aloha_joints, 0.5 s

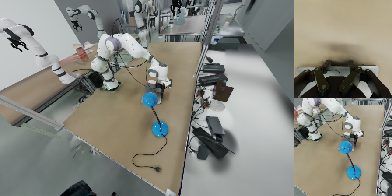R joints 13 44 -9 -96 9 139 -12, 674 62 5, 1 0 -100, 23 -97 1, 63. Camera 881 -598 745, -36 56 -75, 90 41 -12
[0.235, 0.760, -0.161, -1.684, 0.154, 2.434, -0.218, 1.00]

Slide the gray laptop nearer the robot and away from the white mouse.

[0.236, 0.721, -0.161, -1.754, 0.156, 2.462, -0.225, 1.00]
